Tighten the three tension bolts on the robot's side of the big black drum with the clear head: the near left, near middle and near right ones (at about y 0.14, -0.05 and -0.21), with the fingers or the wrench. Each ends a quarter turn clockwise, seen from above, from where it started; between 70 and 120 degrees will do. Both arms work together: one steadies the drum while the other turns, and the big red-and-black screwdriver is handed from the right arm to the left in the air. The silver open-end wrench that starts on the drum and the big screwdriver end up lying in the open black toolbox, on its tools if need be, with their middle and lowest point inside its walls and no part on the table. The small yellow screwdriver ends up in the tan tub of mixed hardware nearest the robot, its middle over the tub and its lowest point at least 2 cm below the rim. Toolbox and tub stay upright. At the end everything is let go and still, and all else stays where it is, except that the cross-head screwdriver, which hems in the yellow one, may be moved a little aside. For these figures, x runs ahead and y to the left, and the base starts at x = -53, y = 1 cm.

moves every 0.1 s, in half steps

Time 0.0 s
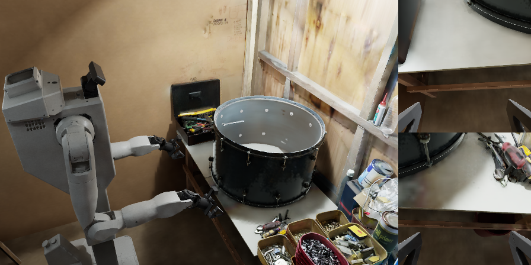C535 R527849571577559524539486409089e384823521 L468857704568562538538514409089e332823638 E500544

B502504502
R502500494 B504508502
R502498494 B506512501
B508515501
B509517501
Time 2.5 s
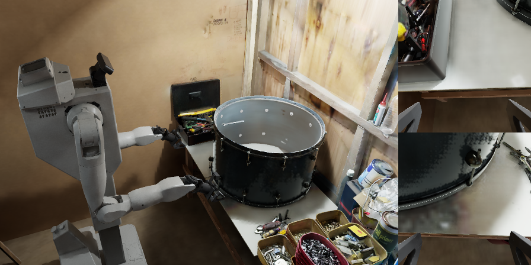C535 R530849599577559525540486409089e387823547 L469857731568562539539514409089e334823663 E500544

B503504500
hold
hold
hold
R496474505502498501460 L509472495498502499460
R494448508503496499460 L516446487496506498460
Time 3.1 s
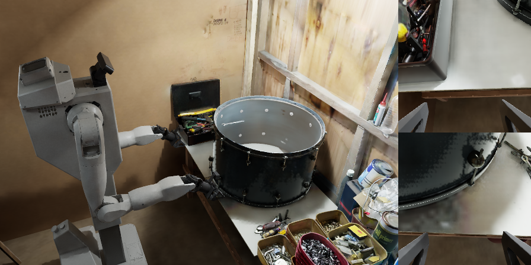C535 R529847600576560525540487410064e387823547 L470855731568563538539513409064e335823665 E500544

R493402517505494498460 L531404478495510496460
R490374518507492499462 L543370475496512494463
R493356521510490498478 L550354475496512494479
R496354520509490495494 L550354475494514493493
R495360517508492497500 L548358475494514493500
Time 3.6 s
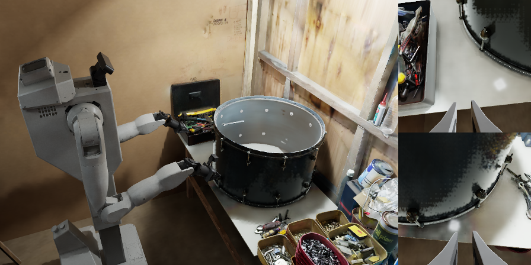C535 R527818605575557535546493412015e393822543 L480825723575561526529505404015e341822674 E500544

R491362516505492498500e652416286 L541362480497512497500e493410771
R487350514504488502500e675390272 L539350480496514500500e509382791
R481318514504486502500e697362271 L546324468493518501500e534360793
R474284520506484502500e712340284 L556308441496512494500e559380734
R469258526507482503500e723322302 L560300421501506487500e582402676
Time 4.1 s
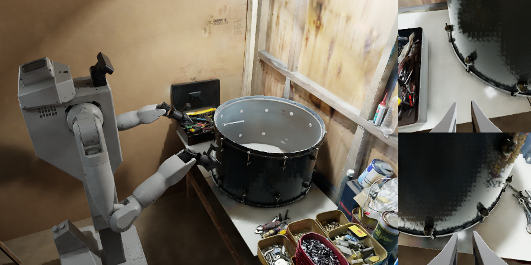C535 R527800609574553541550497413015e409814524 L488806718579558520524501403015e344814699 E500544

R477264534509474499500e716310314 L559326386511488474500e587446587
R482278542512464498500e703302325 L561360356517472460500e589492495
R500314556517448492500e685286325 L560400328519464451500e589532408
R517348566522434485500e667284338 L555440310515464450500e582554344
R537378577528424479500e649298364 L552452333516458448500e578552318
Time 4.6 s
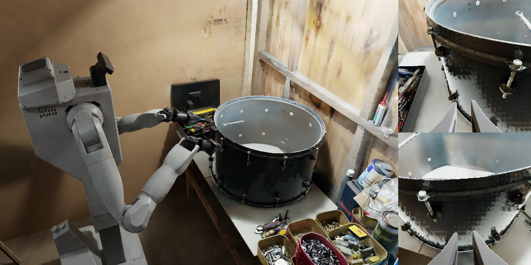C535 R527779618567545558565502424015e430799509 L499784693585532542542505410015e358813697 E500544

R553402579533414475500e634322400 L554454343517454444500e577544289
R572420576534412471500e622354443 L558466379514456458500e574534275
R584434568536412467500e611390489 L561478408511456470500e576520276
R571448543525434472500e584422503 L548482427505466478500e561510315
R552464520516454478500e557446505 L536486441504476484500e547504359
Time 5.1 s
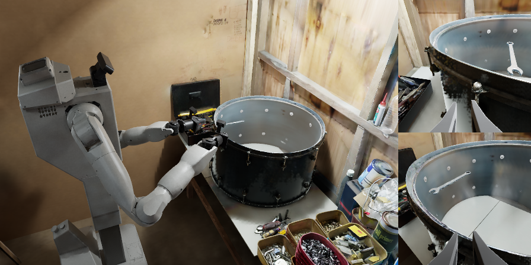C535 R534770633538524589592504460015e446782502 L507780681579513560561503421015e368818672 E500544

R533476503508474486500e533466503 L526490455502484490500e532500400
R524484490501498494500 L514498471498492495500e518498442
R506490496 L505500489
R497504501 L498502506
R497506501 L497502507
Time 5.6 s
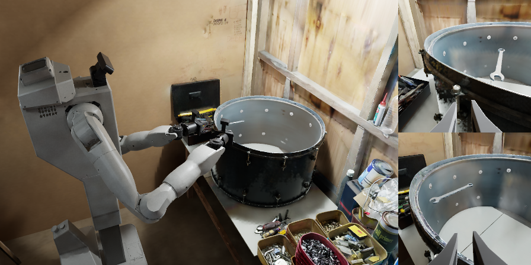C535 R538766633534520592594500466015e450778503 L510779675576511564564500423015e372818660 E500544

L498502506
L498502504
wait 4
R500512504 L503508512500496500500
R501526509 L505514524502494501500
R502536512 L511514526e502500460
R504538510502498501500 L515508521e501500446
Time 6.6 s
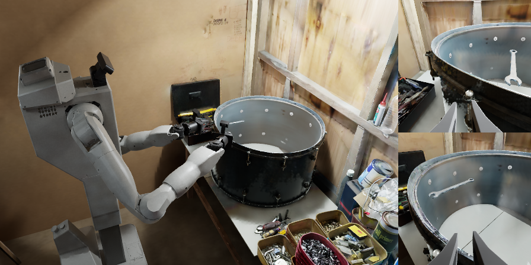C535 R538771634534521592594499466015e449779503 L511781683573508568568502427015e372818659 E500544

R503532508 L513510510
R504524506 L521508487495504502500
R503518503 L513502499e509496469
R504516502 L509496499e504496465
R501512503 L503496493
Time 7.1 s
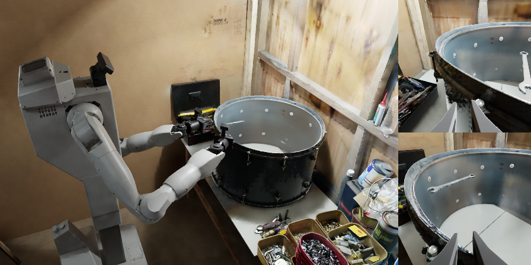C535 R539775635533520592594499467015e449781505 L513782685573510568568501427015e373818652 E500544

R500510500 L503502482
R500510500 L501502492
R499510502 L502500494
R499510502 L502500496
R500510500
R500510500
R500508500
R500508500
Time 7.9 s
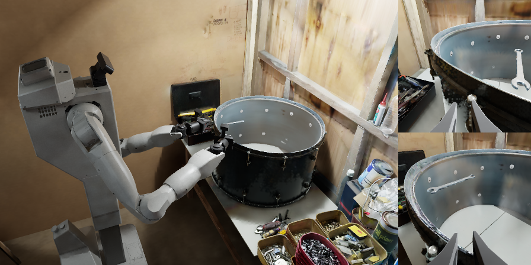C535 R539775635533519592594499467015e449781505 L513782684573511567568501426015e373818651 E500544

R500508500
R500508500
R500506500
R500506500 L507500499
R500506500 L512500497
R500506500 L515498500
R500506500 L517496507
R500508500 L514494513e511494489
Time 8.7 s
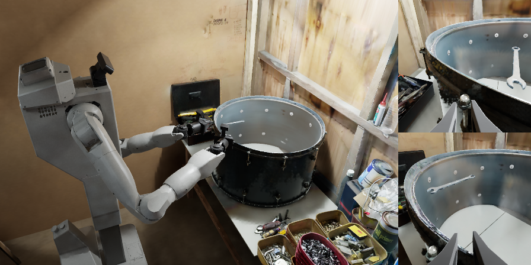C535 R539775635533519592594499467015e448781505 L516783683574511566567502426015e375817650 E500544

R500506500 L513496514e512494488
R501506498 L507498509
R500508500 L505498504
R501506498 L502496505
R501506498 L500494504
R500506500 L500494504
R500506500 L500494504
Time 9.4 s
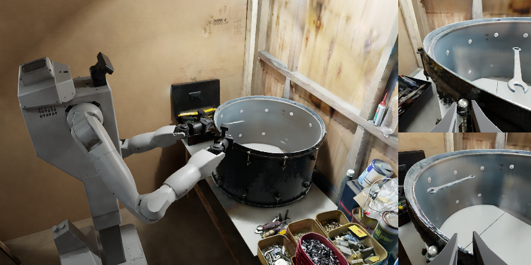C535 R539775635533519593594499467015e448781505 L517784684574512566567501426015e376817649 E500544

R500506500 L501496503
R500506500
R500506500
R500506500
R500506500 L500498504501500498500
R501506498 L502498505
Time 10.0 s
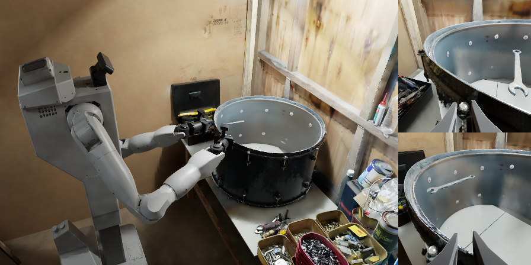C535 R539775635533519593594499467015e448781505 L517783684574511567567501426015e376816649 E500544

R501506498 L502500505
R500506500
R500506500 L500500500501500498485
R501506498 L501500498501500498485
R501506498 L500500500500500500490
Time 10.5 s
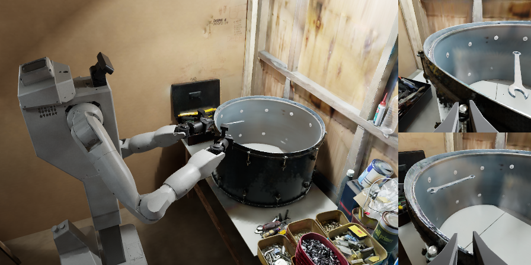C535 R539775635533519593594499467015e448781505 L518783685574510567567500426011e376817650 E500544

R500506500 L500500500500500500490
R501506498 L500502500500500500490
R500506500
R500506500
R500506500 L500500500500512500490
R501506498 L501500498500522500490
R501506498 L503500499500540500490
R500506500 L500500500502552501490
R500506500 L501502498502558501490
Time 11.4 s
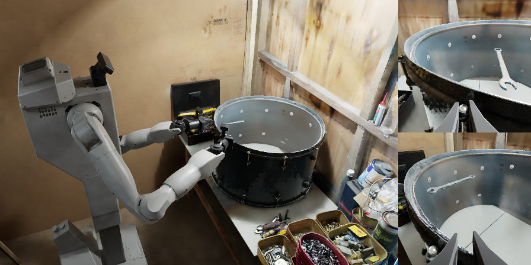C535 R539775635533519593594499467015e448781505 L518783684589510544544500410011e369818662 E500544

R500506500 L500500500502558501490e459498622
R500506500 L500500500502558501490e466488620
R500506500 L500498500502560501490e473480621
R500506500 L500500500502560501490
R500506500 L500500500502558501490
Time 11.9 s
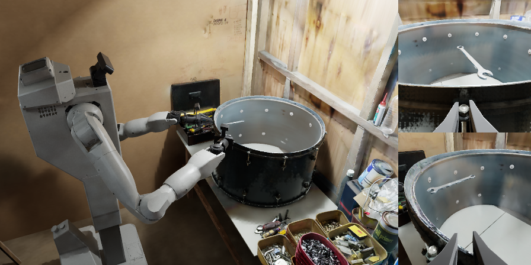C535 R539775635533519593594499467015e448781505 L518783684599510495495500400011e362815689 E500544

R500506500 L499500502502554501490
R500506500 L499502506504552502490
R500506500 L499502506504552502490
R500506500 L499502502504554502490
R500506500 L502500501504554502490
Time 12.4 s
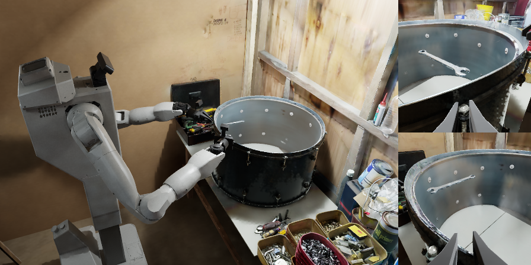C535 R539775635533519593594499467015e448781505 L518783684586510449449500414011e365804710 E500544

R500506500 L501500503502552501490
R500506500 L501498503502542501490
R500506500 L501498503502530501490
R500506500 L502500501502514501490
R500506500
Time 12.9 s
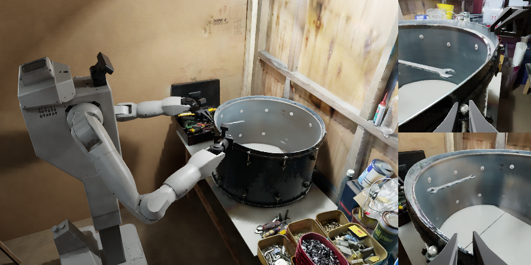C535 R539775635533519593594499467015e448781505 L517783684568511427427500432011e374796717 E500544

R500506500
R500506500
R500506500
R500506500
R500506500
R500506500
R500506500 L500500500500500500514
R500506500 L499500502501498498506
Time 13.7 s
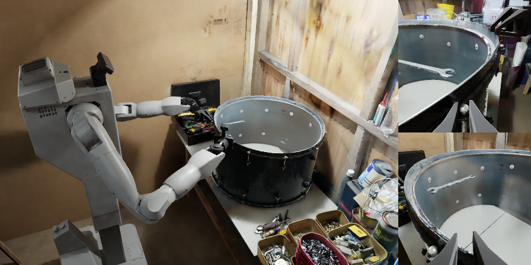C535 R539775635533519593594499467015e448781505 L518783684568511428427501432015e373796717 E500544

R500506500 L498496504501496498500
R500506500 L495490507501494498500
R500494500 L491484511500488500500
R500480500 L486478518498482499500
R485478489 L478472536503478508500
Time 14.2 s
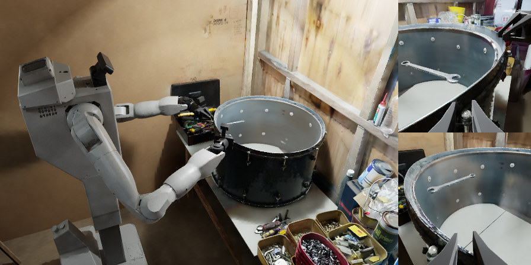C535 R538775635533521592594500466016e448781504 L517779685576511436435502424017e370798718 E500544

R471474481 L473468547508476517500
R455478472 L495468542509484515500
R452486464 L523468532506490507500
R463502480509492495500 L545482517501494503500
R473522502516484494500 L552496501
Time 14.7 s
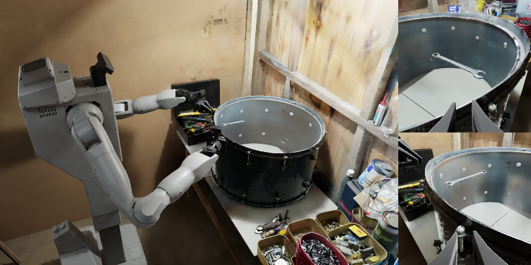C535 R529776630529518594596500471016e443780497 L519774695582521447445501416017e370795721 E500544

R492526514515486496500 L532510492
R496524524512490497500 L512512497
R503500529511494496500e501526533 L501518503
R508486527506498496500e506520533 L499522502
R507478518 L498518504
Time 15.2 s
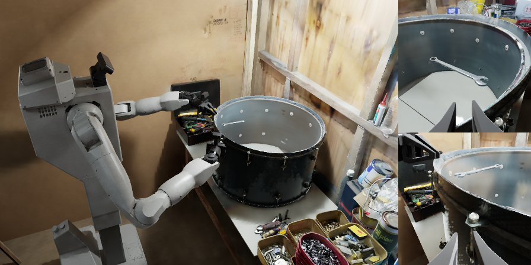C535 R527785636523513596597502477016e442786502 L523776692582519445444501417017e374795719 E500544

R506472507 L498516504
R504474500 L498516506
R505478498 L498516506
R505478498 L498514504
R505478498 L498514504
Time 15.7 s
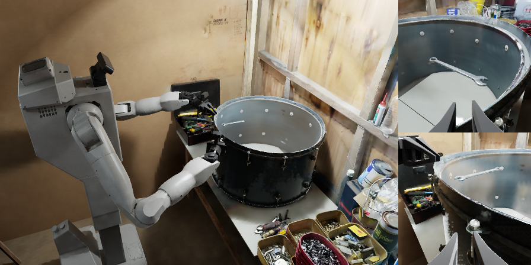C535 R527784637523512597597501477016e442786503 L523776692582518445444501417017e374795719 E500544

R503482499 L498512504
R501488498 L499512502
R501496498 L499512502
L499512502
L499512502
L499512502
R504496502 L499512502
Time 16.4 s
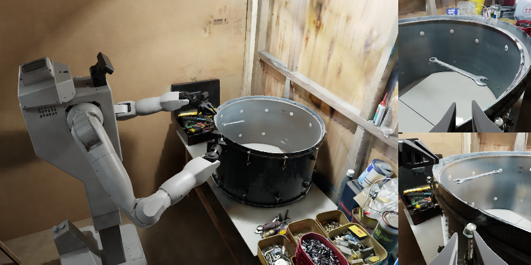C535 R528783636523512597597501477016e443786503 L523776692582518445444501417017e374795719 E500544

R509494504 L498512504
R509494510 L498512504
R507498514 L499512502
R506502516 L499512502
R505506519 L497512501
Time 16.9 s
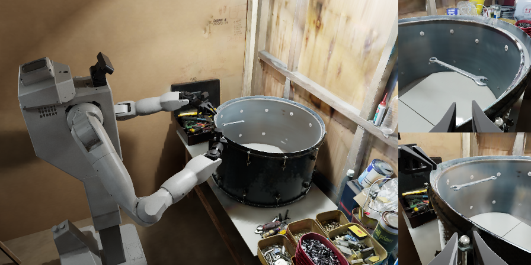C535 R530780638523510597597500477016e444786505 L523776692581518445444501417017e374795719 E500544

R503508514 L499512502
R499506506 L499512502
R501504503 L499512502
R501506503 L498512504
R502504501 L499512502
R502504501 L499512502
L497512501
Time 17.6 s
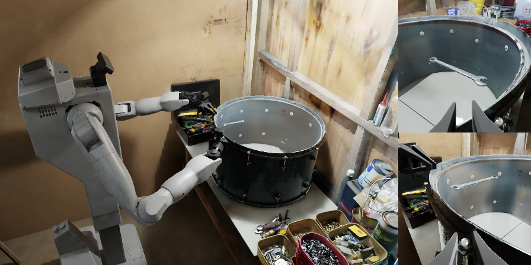C535 R530781639523511597597500477016e445786506 L523776692581518445444501417017e374795719 E500544

L498512504
L499512502
L497512501
L497512501
R499504502 L499512502
R499506502 L499512502
R499506502 L497512501
R500506500502500501500 L499512502
R500504500 L499512502
R500504500 L499512502
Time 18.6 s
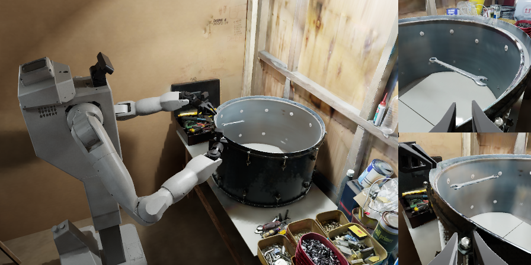C535 R530781639523510597597500477016e444787507 L523776692581518445444501417017e374795719 E500544

L497512501
L497512501
L499512502
L499512502
L497512501
L498512499
R500504500 L500512500
R497508501 L499512502
R499506502500500500484 L497512501
R500504500500500500484 L497512501
R497502501500500500490 L500512500
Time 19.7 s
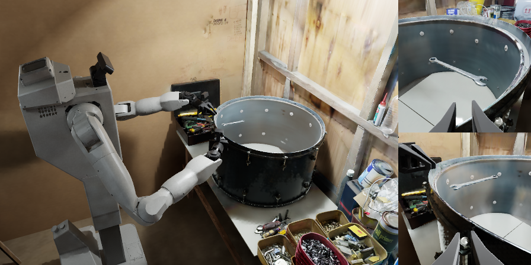C535 R530781639523510597597500477011e444787507 L523776692581518445444501417017e374795719 E500544

R497504501500500500490 L498512499
R497504501500498500490 L498512499
R497504501 L499512502
R497504501 L500512500
R497502501500510500490 L498512499
R499504502500522500490 L498512499
R500504500500540500490 L499512502
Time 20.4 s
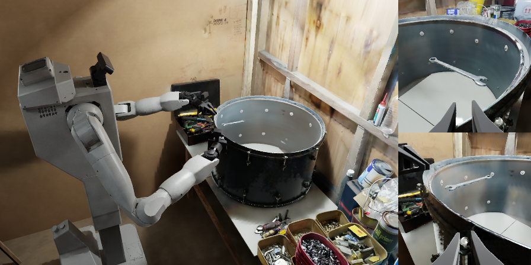C535 R530781639533509594594500466011e442789507 L523776692581518445444501417017e374795719 E500544

R497502501500548500490 L500512500
R497504501500552500490 L498512499
R497504501499552502490 L498512499
R497504503499552502490 L499512502
R497504503499550502490e456564573 L500512500
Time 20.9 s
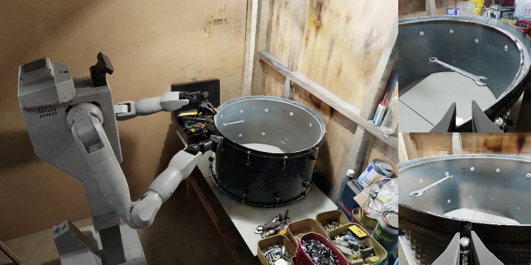C535 R531781639573509568568500427011e432800515 L523776692581518445444501417017e374795719 E500544

R498504504499550502490e455564585 L498512499
R495506507501552503490 L498512499
R498504504501554503490 L499512502
R498504504501552503490 L500512500
R498504504501552503490e447548636 L500512500
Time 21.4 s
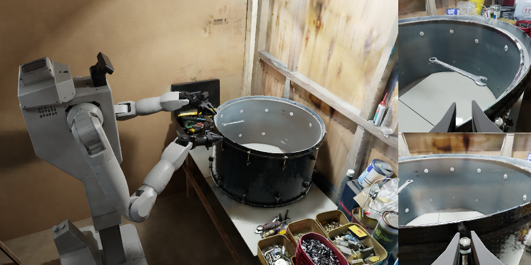C535 R531781639595508529529500404011e423813537 L523776692581518445444501417017e374795719 E500544

R500504504501554503490e437544654 L498512499
R498508506501558503490e431536673 L498512499
R498506506503566503490e417526706 L500512500
R497506507502562505490e402514719 L500512500
R497508507502560505490e390502727 L498512499
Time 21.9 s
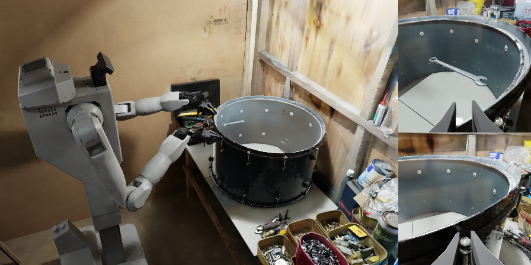C535 R531781638600508499499500400011e413818562 L523776692581518445444501417017e374795719 E500544

R494508508502546505490e409496689 L497512501
R494508508502536505490e428492650 L500512500
R494508508502526505490e447492610 L498512499
R496508509502514505490e465492572 L498512499
R498506510503504503490e483496534 L499512502
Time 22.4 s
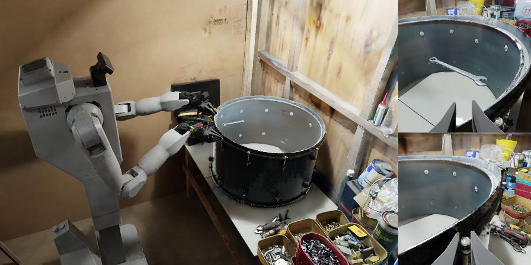C535 R531781638598509480480500402011e403818583 L523776692581518445444501417017e374795719 E500544

R499504506 L500512500
R500504504 L500512500
R501504503 L498512499
R501504503 L498512499
R501504503 L500512500
R500504504 L498512499
R500504504 L498512499
R501502503 L500512500
R498502504 L500512500
L497512501
L497512501
L498512499
R499502502500500500514 L500512500
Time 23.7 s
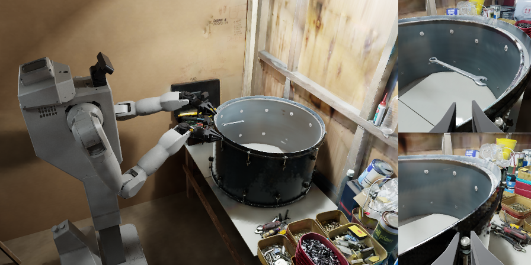C535 R531781638598509480480501402011e402818583 L523776692581518445444501417017e374795719 E500544

R499502502502498501506 L500512500
R495498502500496500500e471500522 L498512499
R495494507498490499500e466500525 L497512501
R485486509500486500500 L500512500
R482474506500484500500 L500512500
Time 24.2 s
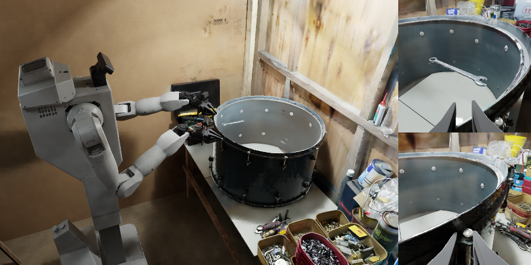C535 R529783640599511489489502401016e397819583 L523776692581518445444501417017e374795719 E500544

R475472483499464497500 L498512499
R468472454496448494500 L497512501
R497488414494454493500e510520339 L500512500
R520498402492460494500e522510346 L500512500
R535500408492462494500e534498354 L498512499
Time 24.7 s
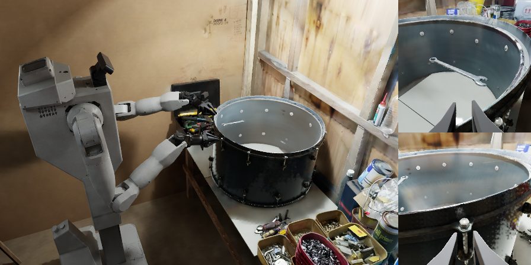C535 R526783636595513528528504404016e397822560 L523776692581518445444501417017e374795719 E500544

R537492414494466493500e539490367 L499510502
R543492420495466491500e547480370 L499510502
R541486430495470491500e545478389 L498510499
R543490436494468493500e550470393 L500510500
R543492440494476493500 L500510500
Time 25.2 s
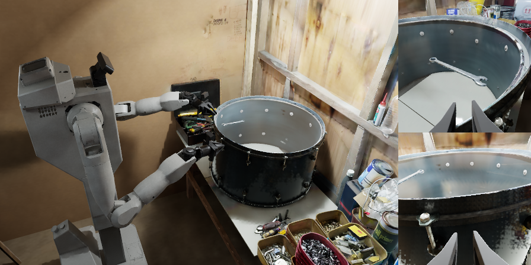C535 R532784623580511559559504419016e406818533 L523776692581518445444501417017e374795719 E500544

R544494447494472493500 L498512499
R534488462494476493500 L498510499
R540488463494472493500 L499510502
R536484466497478492500 L498512499
R554486455495468491500 L498510499
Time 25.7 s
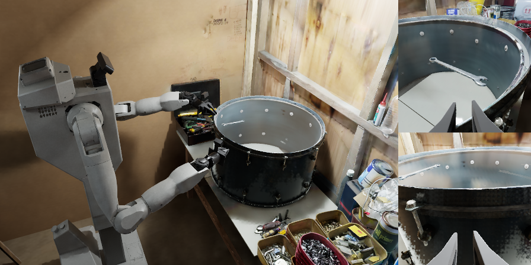C535 R537785618558510581581505441016e417809518 L523776692581518445444501417017e374795719 E500544

R559484453495454491500 L499512502
R561484454494470493500 L500510500
R569478455495478491500 L498510499
R548476475498476490500 L498510499
R551496476495476496500 L500510500
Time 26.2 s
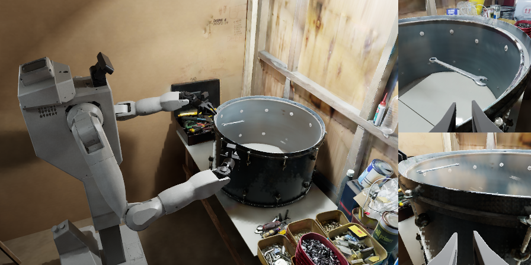C535 R546785611528509596596503472016e434798512 L523776692581518445444501417017e374795719 E500544

R554486471496478494500 L500510500
R561486469497478492500 L499510502
R563480470497478492500 L498512499
R552476479497488492500 L498510499
R550478484497490492500 L499510502
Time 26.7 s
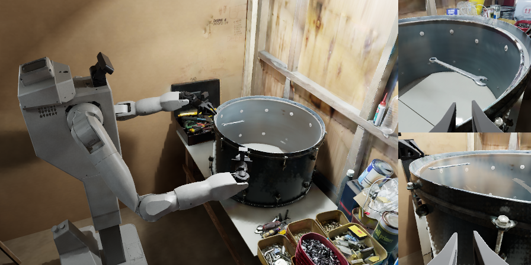C535 R554784606505508600600502495016e449789517 L523776692581518445444501417017e374795719 E500544

R543486486496482494500 L500510500
R545496482497486497500 L500512500
R553486488498476495500 L499512502
R556486496499462493500 L499510502
R553488509496462494500e608404620 L498510499
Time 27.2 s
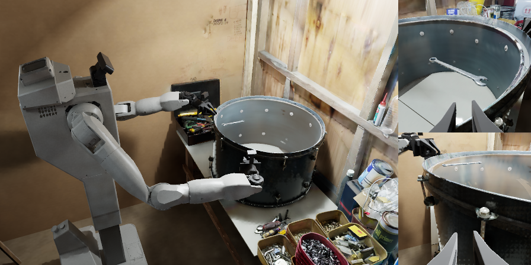C535 R560786602486508599599502514016e461780527 L523776692581518445444501417017e374795719 E500544

R542486524498462495500e604396629 L498512499
R532484522498470495500e580414604 L500512500
R524482519498480495500e558434577 L500510500
R522480516496490494500e536454548 L497510501
R519480512 L499510502
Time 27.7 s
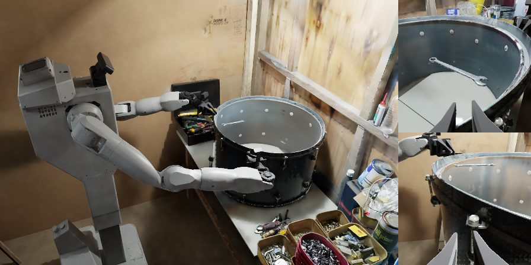C535 R563784605469508595595501531016e472769542 L523776692581518445444501417017e374795719 E500544

R512486507 L500510500
R509502499 L498510499
R509504499 L498510499
R511500500 L500510500
R508496501 L500512500
